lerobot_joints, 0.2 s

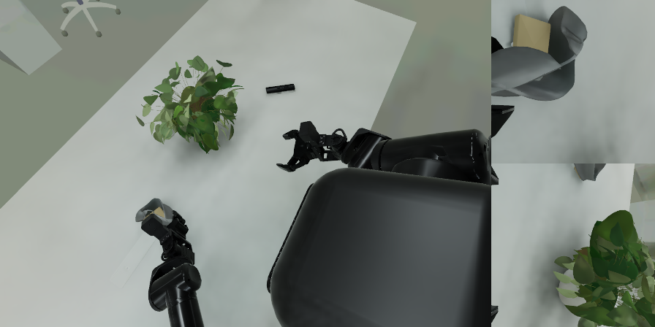R joints 56 -8 -24 -134 -8 22 29, 266 -328 202, 80 22 -56, 27 -96 1, 107. L joints -17 22 -47 -78 49 24 17, 505 53 65, 66 -35 -67, -31 -93 17, 40. Camera 183 43 954, 19 -34 -92, -87 -50 0
{"right_j1.pos": 55.9, "right_j2.pos": -8.0, "right_j3.pos": -23.7, "right_j4.pos": -134.5, "right_j5.pos": -8.1, "right_j6.pos": 22.2, "right_j7.pos": 29.3, "right_grip.pos": 100, "left_j1.pos": -16.5, "left_j2.pos": 21.7, "left_j3.pos": -46.8, "left_j4.pos": -77.7, "left_j5.pos": 49.4, "left_j6.pos": 24.1, "left_j7.pos": 16.9, "left_grip.pos": 38}

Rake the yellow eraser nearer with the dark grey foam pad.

{"right_j1.pos": 55.9, "right_j2.pos": -8.0, "right_j3.pos": -23.7, "right_j4.pos": -134.5, "right_j5.pos": -8.1, "right_j6.pos": 22.2, "right_j7.pos": 29.3, "right_grip.pos": 100, "left_j1.pos": -10.3, "left_j2.pos": 26.7, "left_j3.pos": -46.6, "left_j4.pos": -86.6, "left_j5.pos": 50.4, "left_j6.pos": 23.4, "left_j7.pos": 19.5, "left_grip.pos": 0}
